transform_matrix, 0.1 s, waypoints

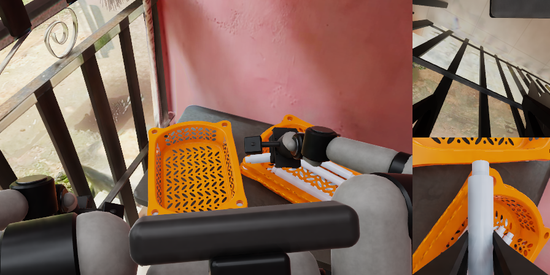R 501 -186 182, 43 17 -88, 90 -6 43, 22. L 269 287 222, -1 -1 -100, -100 -1 1, 88. Camera -153 41 948, 70 -5 -72, -8 -100 -1
right matrix: -0.022 0.901 0.433 0.501 0.983 -0.060 0.174 -0.186 0.183 0.430 -0.884 0.182; gripper: 0.022
left matrix: 0.008 -1.000 -0.011 0.269 -1.000 -0.008 -0.006 0.287 0.006 0.011 -1.000 0.222; gripper: 0.088

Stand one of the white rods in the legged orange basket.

right matrix: -0.354 0.745 0.566 0.471 0.921 0.381 0.076 -0.118 -0.159 0.548 -0.821 0.205; gripper: 0.000
left matrix: 0.018 -1.000 -0.010 0.267 -1.000 -0.018 0.008 0.301 -0.008 0.010 -1.000 0.224
